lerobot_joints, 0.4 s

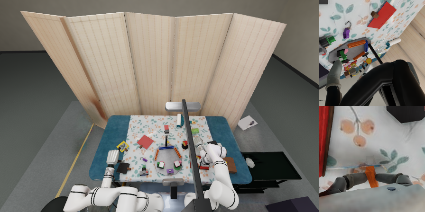R joints 71 -93 -25 -75 -13 62 -46, 484 -308 29, 6 -31 -95, 95 30 -4, 13, tips 2 97 110, -11 114 140, -15 84 77, -31 79 71, -50 84 67. L joints -5 -65 -4 -99 86 86 7, 342 371 208, 46 -70 -55, 84 15 52, 102, tips 35 67 144, 43 157 141, 39 79 81, 55 75 68, 71 79 61. Camera -112 74 1216, 70 -1 -72, -2 -100 -1
{"right_j1.pos": 71.0, "right_j2.pos": -93.0, "right_j3.pos": -24.8, "right_j4.pos": -74.9, "right_j5.pos": -13.3, "right_j6.pos": 61.7, "right_j7.pos": -45.9, "right_grip.pos": 13, "right_thumb_x.pos": 2.5, "right_thumb_y.pos": 97.1, "right_thumb_z.pos": 110.0, "right_index_x.pos": -10.8, "right_index_y.pos": 114.0, "right_index_z.pos": 140.4, "right_middle_x.pos": -14.6, "right_middle_y.pos": 83.6, "right_middle_z.pos": 77.5, "right_ring_x.pos": -31.3, "right_ring_y.pos": 78.8, "right_ring_z.pos": 71.1, "right_little_x.pos": -49.9, "right_little_y.pos": 83.9, "right_little_z.pos": 66.8, "left_j1.pos": -5.1, "left_j2.pos": -65.5, "left_j3.pos": -3.7, "left_j4.pos": -98.6, "left_j5.pos": 85.8, "left_j6.pos": 86.2, "left_j7.pos": 7.3, "left_grip.pos": 100, "left_thumb_x.pos": 34.6, "left_thumb_y.pos": 67.0, "left_thumb_z.pos": 143.6, "left_index_x.pos": 42.8, "left_index_y.pos": 157.3, "left_index_z.pos": 140.5, "left_middle_x.pos": 38.7, "left_middle_y.pos": 79.4, "left_middle_z.pos": 80.5, "left_ring_x.pos": 54.7, "left_ring_y.pos": 74.7, "left_ring_z.pos": 68.1, "left_little_x.pos": 70.6, "left_little_y.pos": 78.8, "left_little_z.pos": 61.4}

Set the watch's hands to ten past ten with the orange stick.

{"right_j1.pos": 69.4, "right_j2.pos": -98.5, "right_j3.pos": -25.7, "right_j4.pos": -67.3, "right_j5.pos": -12.3, "right_j6.pos": 61.1, "right_j7.pos": -48.2, "right_grip.pos": 0, "right_thumb_x.pos": 2.4, "right_thumb_y.pos": 97.0, "right_thumb_z.pos": 110.2, "right_index_x.pos": -10.8, "right_index_y.pos": 114.0, "right_index_z.pos": 140.4, "right_middle_x.pos": -14.6, "right_middle_y.pos": 83.6, "right_middle_z.pos": 77.5, "right_ring_x.pos": -31.3, "right_ring_y.pos": 78.8, "right_ring_z.pos": 71.1, "right_little_x.pos": -49.9, "right_little_y.pos": 83.9, "right_little_z.pos": 66.8, "left_j1.pos": -5.1, "left_j2.pos": -65.5, "left_j3.pos": -3.7, "left_j4.pos": -98.6, "left_j5.pos": 85.8, "left_j6.pos": 86.2, "left_j7.pos": 7.3, "left_grip.pos": 100, "left_thumb_x.pos": 34.6, "left_thumb_y.pos": 67.0, "left_thumb_z.pos": 143.7, "left_index_x.pos": 42.8, "left_index_y.pos": 157.3, "left_index_z.pos": 140.5, "left_middle_x.pos": 38.7, "left_middle_y.pos": 79.4, "left_middle_z.pos": 80.5, "left_ring_x.pos": 54.7, "left_ring_y.pos": 74.7, "left_ring_z.pos": 68.1, "left_little_x.pos": 70.6, "left_little_y.pos": 78.8, "left_little_z.pos": 61.4}
